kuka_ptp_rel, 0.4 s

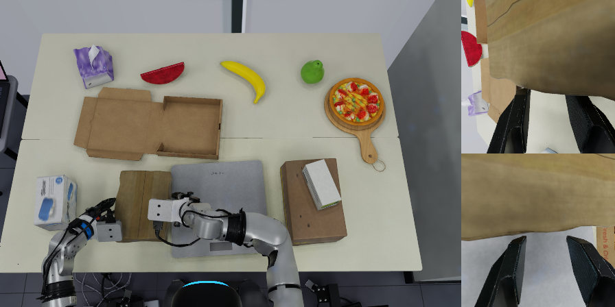R joints -86 -12 59 4 40 71 12, 307 104 91, 39 45 -80, 92 -13 38, 37. L joints -6 70 9 12 7 -31 -48, 309 261 86, 65 -43 -63, -67 5 -74, 31. Camera 65 -31 1081, 36 -2 -93, -4 -100 0

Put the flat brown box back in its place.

R: PTP_REL {A1 -0.76, A2 11.94, A3 0.13, A4 12.47, A5 -2.14, A6 -1.75, A7 -3.99}
R: GRIP(37.1)
L: PTP_REL {A1 -8.77, A2 -0.85, A3 -3.27, A4 24.44, A5 3.18, A6 -20.37, A7 -0.46}
L: GRIP(30.6)
